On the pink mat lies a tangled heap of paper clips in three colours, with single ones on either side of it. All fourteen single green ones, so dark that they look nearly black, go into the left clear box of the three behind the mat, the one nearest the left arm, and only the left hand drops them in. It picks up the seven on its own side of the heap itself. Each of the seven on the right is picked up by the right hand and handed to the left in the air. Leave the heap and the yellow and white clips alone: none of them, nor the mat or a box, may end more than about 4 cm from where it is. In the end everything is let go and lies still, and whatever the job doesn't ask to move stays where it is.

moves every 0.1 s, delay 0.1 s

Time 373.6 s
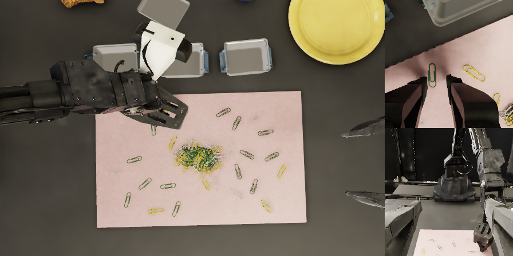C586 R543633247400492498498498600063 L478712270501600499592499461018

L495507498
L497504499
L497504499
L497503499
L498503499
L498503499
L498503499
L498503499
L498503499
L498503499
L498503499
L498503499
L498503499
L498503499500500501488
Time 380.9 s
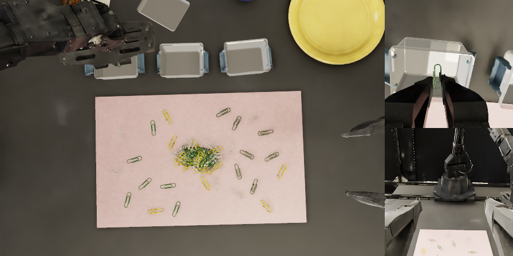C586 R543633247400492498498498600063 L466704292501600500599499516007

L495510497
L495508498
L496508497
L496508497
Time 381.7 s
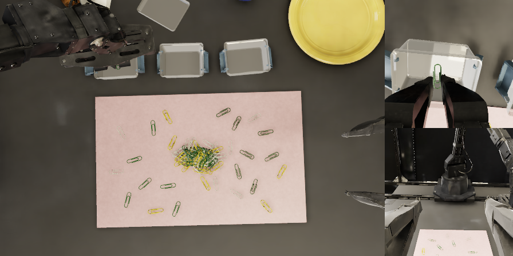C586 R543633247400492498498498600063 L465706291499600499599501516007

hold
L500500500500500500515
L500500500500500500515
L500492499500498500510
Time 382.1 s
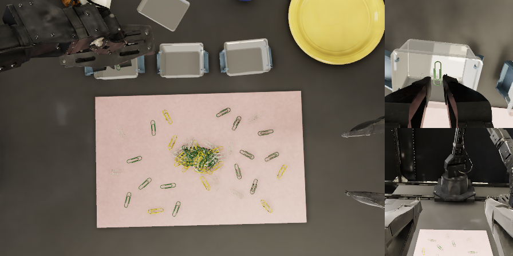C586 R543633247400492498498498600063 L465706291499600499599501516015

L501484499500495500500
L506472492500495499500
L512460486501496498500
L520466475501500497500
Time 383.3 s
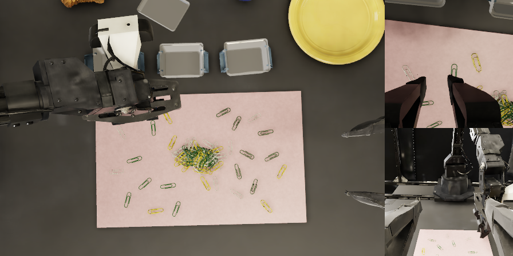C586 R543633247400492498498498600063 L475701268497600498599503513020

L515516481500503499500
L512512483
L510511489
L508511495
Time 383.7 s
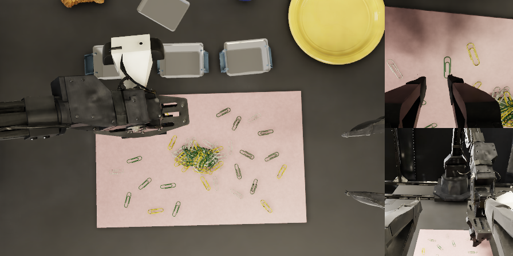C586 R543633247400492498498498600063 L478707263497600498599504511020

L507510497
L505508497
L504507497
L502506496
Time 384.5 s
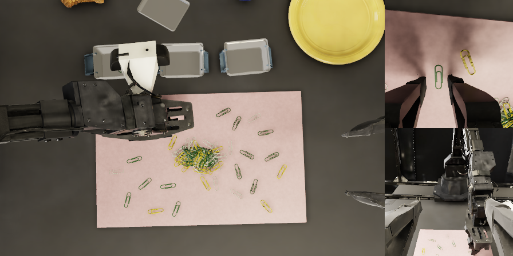C586 R543633247400492498498498600063 L480713262498600498599502511020

L501501498
L500502497
L500502498
L500502497
L500502497
L500502497
L500502497
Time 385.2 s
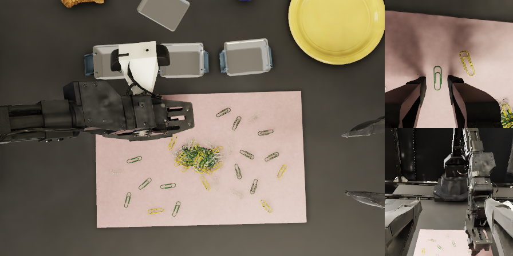C586 R543633247400492498498498600063 L480713262499600499599502511020

L500501497
L500501497
L499501497
L500501497
L500502497
L500502497500501500486
L500502497500501500486
L498502497500501501492
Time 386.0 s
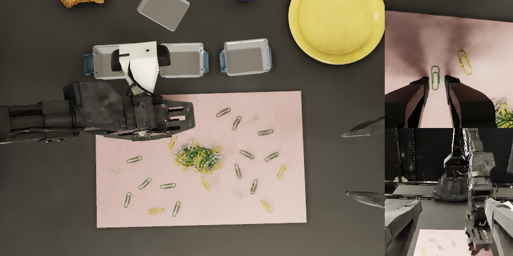C586 R543633247400492498498498600063 L481713262500600499599500511011

L497502499
L497502498
L498502499
L497502499
L497502498
L497502499
L497502499
L498502498
L498501498
L498502498
L498501499
L497502498
L498501498
L497502499
L497502499
L498501499
L498501499
L497502498
L497495500500504501500
L496488501500507501500
L492477508500509501500
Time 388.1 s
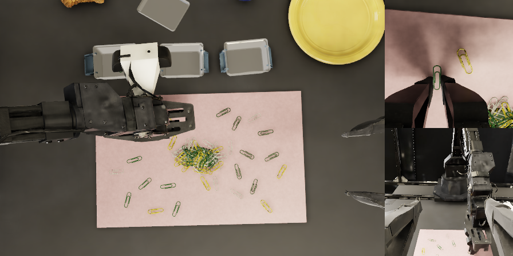C586 R543633247400492498498498600063 L480713262498600499600502508007

L492465516500509499500
L487458530501506497500
L482457541501502497500
L479464545501499497500
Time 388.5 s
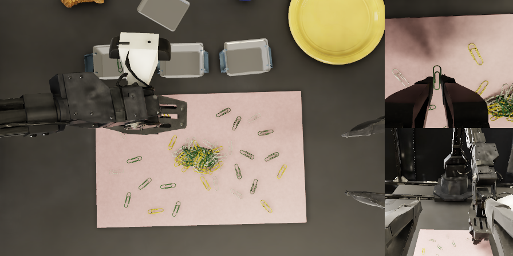C586 R543633247400492498498498600063 L476705266496600498600504497007

L479471544501498497500
L482478538501498497500
L482488537501498497500
L483495535
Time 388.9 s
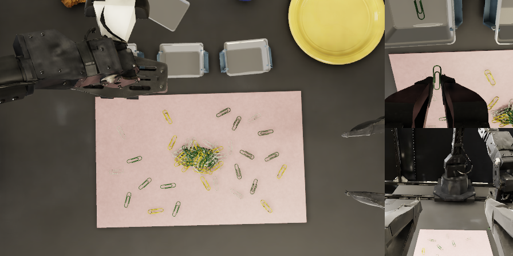C586 R543633247400492498498498600063 L469699279497600497600503497007

L484499533
L490497524501498497500
L494501517501501498500
L497505512502504498500
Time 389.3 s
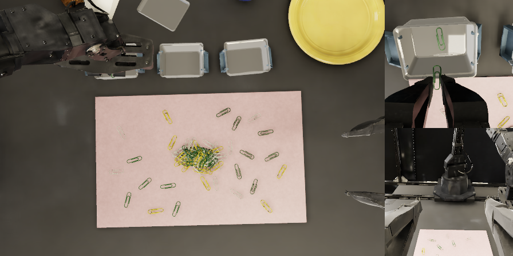C586 R543633247400492498498498600063 L464700287497600497600503498007

L497508511501504498500
L497508511501503498500
L497506511
L498503508501501499500
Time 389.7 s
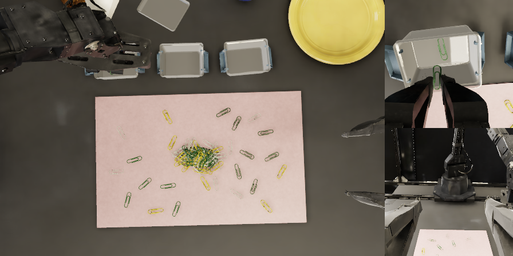C586 R543633247400492498498498600063 L463703289498600498600501492007

L499503507501502499500
L499504507501504499500
L499505507501505499500
L499504507501504499500
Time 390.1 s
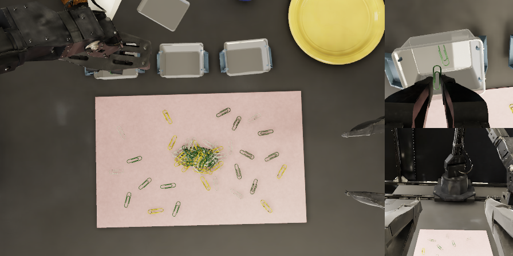C586 R543633247400492498498498600063 L463705289498600498599501488007

L499502507
L498499507
L499498506
L499497506
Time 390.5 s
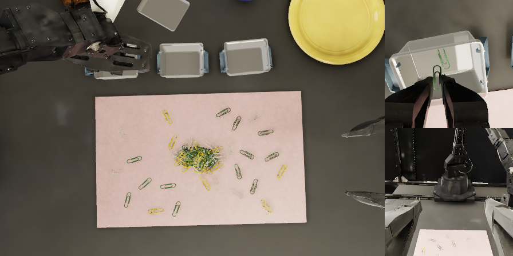C586 R543633247400492498498498600063 L463707289498600498599501485007

L499497507
L500497506
L501497504
L501497502
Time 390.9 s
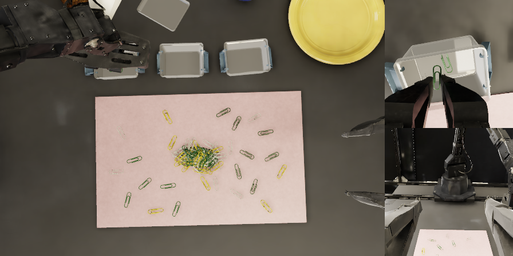C586 R543633247400492498498498600063 L462707291498600498599501486007

L502497501
L502497501
L502497501
L501498500
L501498501
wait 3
L501499500500500500515
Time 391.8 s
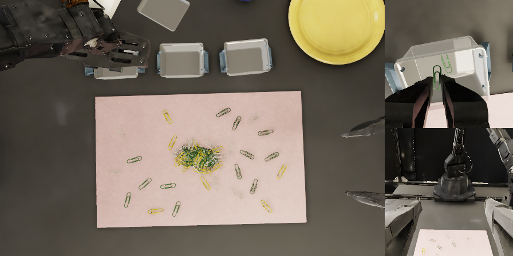C586 R543633247400492498498498600063 L462707291499600498599501486007

L501499500500500500515
L500495500500503500510
L500491499500506500500
L501484496500509500500
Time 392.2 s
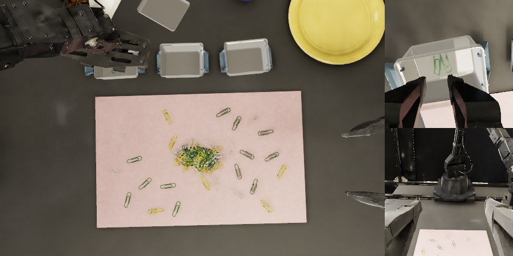C586 R543633247400492498498498600063 L462706291499600499599501483021

L502478494500511500500
L504476485500515500500
L507476476500518500500
L508483467500521500500
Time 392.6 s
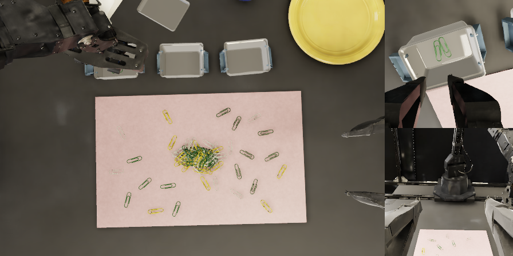C586 R543633247400492498498498600063 L462698289499600499595501470021

L510489464500522500500
L508496462500523500500
L507501461499523501500
L505506460499523501500
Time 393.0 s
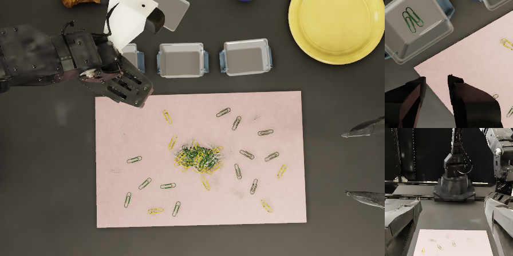C586 R543633247400492498498498600063 L466694278500600499584500446021

L505510460499522502500
L504513460500522501500
L504516461500523502500
L503519462500523502500
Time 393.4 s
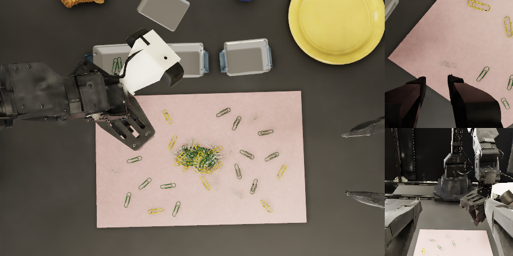C586 R543633247400492498498498600063 L469695265500600499566500425021

L503522463499522503500
L502525465499522503500
L501526468499520503500
L498523476500514503500
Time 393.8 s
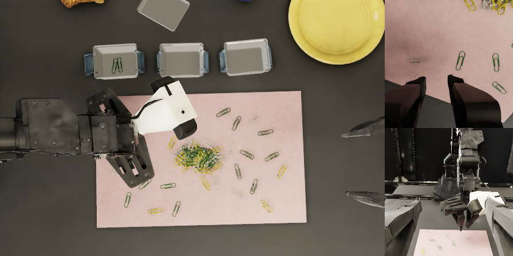C586 R543633247400492498498498600063 L472700254500600499544499410021

L497523483500510503500
L496524488500508503500
L496523489500507503500
L495520491500505503500
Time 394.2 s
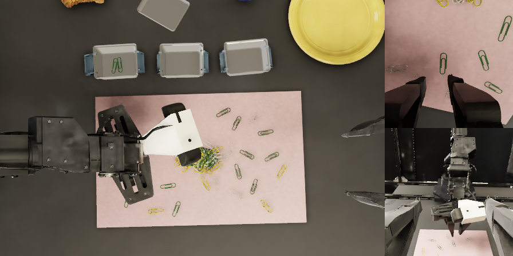C586 R543633247400492498498498600063 L473705249500600500533500405021

L495518493500503503500
L494518495499502503500
L494518496499502503500
L494518497
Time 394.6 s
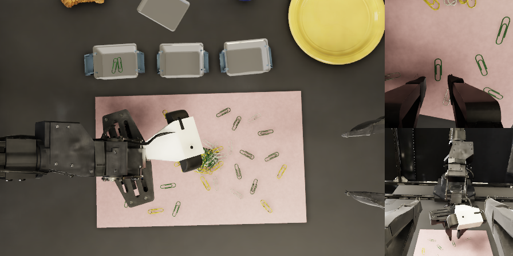C586 R543633247400492498498498600063 L473708248500600500530500405021

L494515497
L493514498
L493514498
L493513497
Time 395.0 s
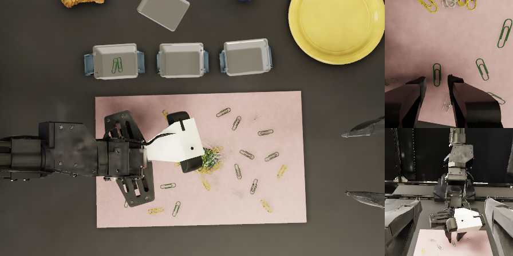C586 R543633247400492498498498600063 L473711248500600499529499404021

L493511498
L494509498
L494509498
L494509497
L493509497
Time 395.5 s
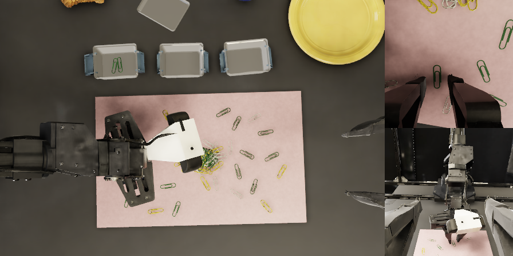C586 R543633247400492498498498600063 L473712247500600499529499404021

L495506497
L497504498
L499502499
hold
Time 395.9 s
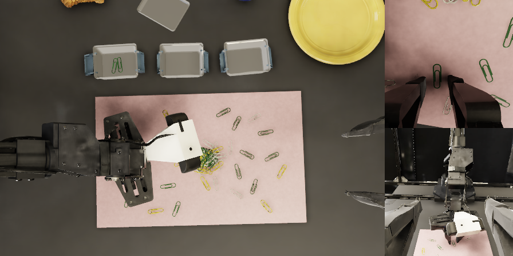C586 R543633247400492498498498600063 L472713247498600499529500404021

hold
L499501499500500500485
L499502499500500500485
L499502498500500500493
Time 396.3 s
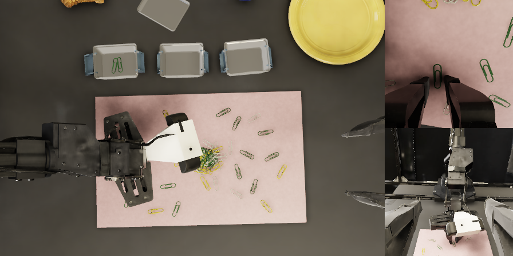C586 R543633247400492498498498600063 L472713247498600499529500404010

L499502499
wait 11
L499495501500498500500
L500488503500496500500
L498478511500491500500
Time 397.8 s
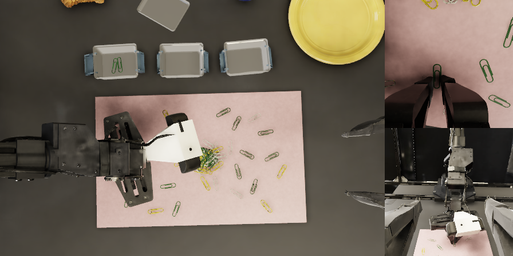C586 R543633247400492498498498600063 L471713247498600499529500404007

L499468521501487499500
L501462536501482498500
L501461548501478497500
L502466551501478496500
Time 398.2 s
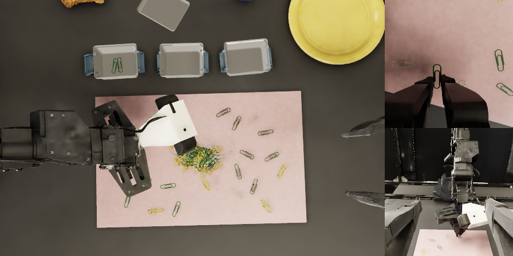C586 R543633247400492498498498600063 L469706253495600499543501410007

L501472549501479497500
L501477541501483497500
L502480541501483497500
L502482544502482496500
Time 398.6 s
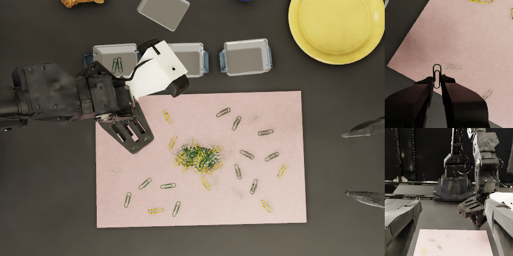C586 R543633247400492498498498600063 L467700267495600498562501421007

L501485543502482497500
L500493542501483497500
L500499539501485498500
L500503537501485499500
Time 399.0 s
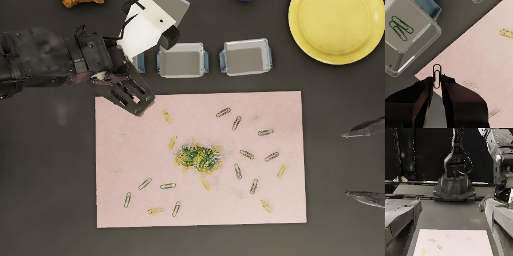C586 R543633247400492498498498600063 L467698280497600498575500434007

L502501527501489498500
L503504520502492498500
L503506517502493498500
L502507514501494499500
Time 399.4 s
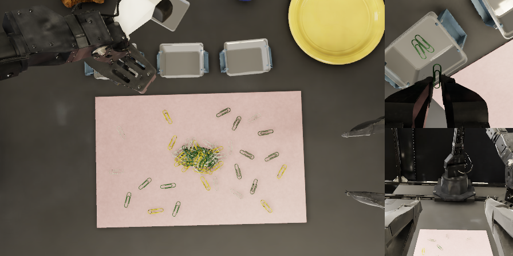C586 R543633247400492498498498600063 L466701287498600497582501443007

L501506513501494499500
L502504513501494498500
L502501511501496498500
L501502509501496499500
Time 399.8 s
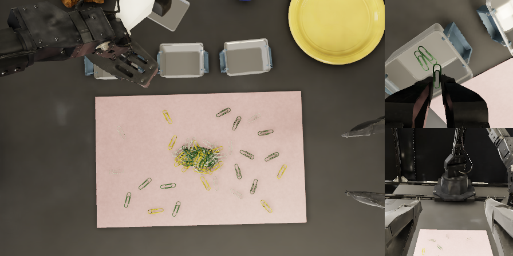C586 R543633247400492498498498600063 L466704289498600497585500447007

L501503507501495499500
L500506507501495499500
L500504507501496499500
L499501507501497500500
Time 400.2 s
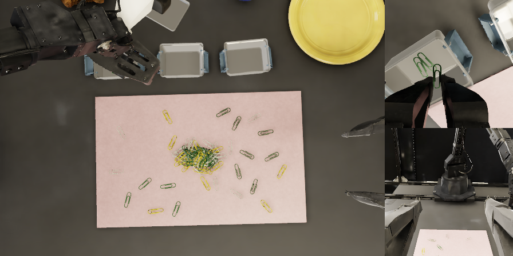C586 R543633247400492498498498600063 L467706290499600498586500450007

L498499506
L499498506
L499497505
L499498505
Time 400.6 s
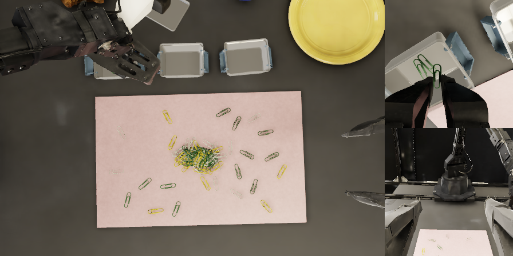C586 R543633247400492498498498600063 L467707290499600498587500450007

L499498505
L500498504
L501498502
L501498502
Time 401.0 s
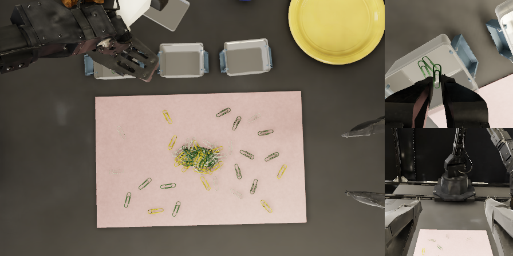C586 R543633247400492498498498600063 L466707291498600498587501452007

L502498501
L502498501
L501498501
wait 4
L502499500
hold
hold
L500500499500500500515
L500499499500500499515
